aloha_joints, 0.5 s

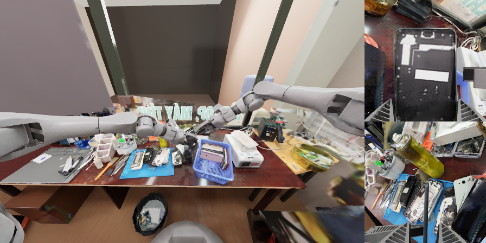R joints 43 -52 -97 -74 118 -63 18, 587 -67 270, 12 74 -66, 36 -65 -66, 32. L joints -34 64 102 -121 -142 10 26, 554 -20 217, 43 -63 -65, -10 -75 65, 76. Base. Camera 45 25 667, 86 2 -51, 2 -100 -1
[-0.602, 1.112, 1.778, -2.120, -2.487, 0.181, 0.452, 0.63, 0.747, -0.903, -1.685, -1.285, 2.065, -1.103, 0.313, 0.27, 0.000, 0.000, 0.000]

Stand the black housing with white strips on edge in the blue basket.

[-0.602, 1.112, 1.778, -2.120, -2.487, 0.181, 0.452, 0.54, 0.720, -0.862, -1.695, -1.293, 2.170, -1.053, 0.187, 0.18, 0.000, 0.000, 0.000]
